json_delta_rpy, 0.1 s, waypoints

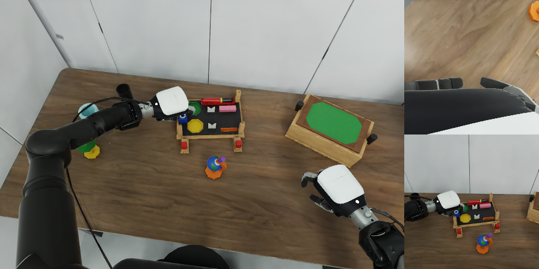R 307 -277 96, 3 36 -93, 74 62 26, 26, tips -55 130 169, -52 174 165, -39 119 98, -57 126 97, -77 128 95. L 544 127 29, 6 -16 -98, 31 -93 17, 40, tips 58 123 171, 54 184 164, 41 124 102, 57 127 101, 77 129 98. Camera 37 -9 846, 48 6 -88, 13 -99 0

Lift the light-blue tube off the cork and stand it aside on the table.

{"right": {"position": {"x": 0.1, "y": 0.0, "z": -0.1}, "rotation": {"roll": 0.5, "pitch": 0.1, "yaw": -0.6}, "grip": 0.33, "thumb": {"thumb_x": 0.5, "thumb_y": 1.5, "thumb_z": -0.4}, "index": {"index_x": 0.3, "index_y": -1.2, "index_z": -0.3}}, "left": {"position": {"x": -3.3, "y": 5.5, "z": 22.4}, "rotation": {"roll": -0.7, "pitch": 0.4, "yaw": 0.4}, "grip": 0.55, "index": {"index_x": -0.2, "index_y": -0.9, "index_z": -0.1}}}
